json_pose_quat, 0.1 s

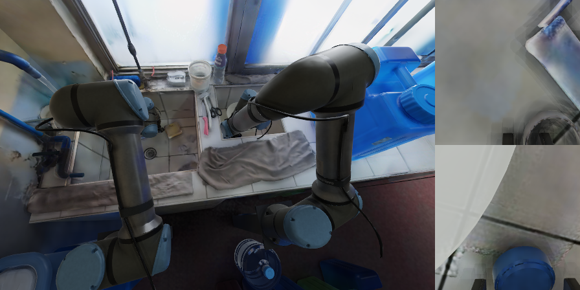R 485 -207 133, -24 24 -94, -92 -36 14, 56. L 652 221 15, 6 4 -100, 76 65 7, 19. Camera 73 -2 1049, 37 -14 -92, -16 -98 8
{"right": {"position": [0.485, -0.207, 0.133], "rotation": [0.031, -0.807, 0.565, 0.171], "gripper": 0.056}, "left": {"position": [0.652, 0.221, 0.015], "rotation": [0.017, 0.419, 0.907, 0.032], "gripper": 0.019}}

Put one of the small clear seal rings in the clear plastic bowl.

{"right": {"position": [0.482, -0.204, 0.122], "rotation": [0.030, -0.807, 0.565, 0.172], "gripper": 0.057}, "left": {"gripper": 0.020}}
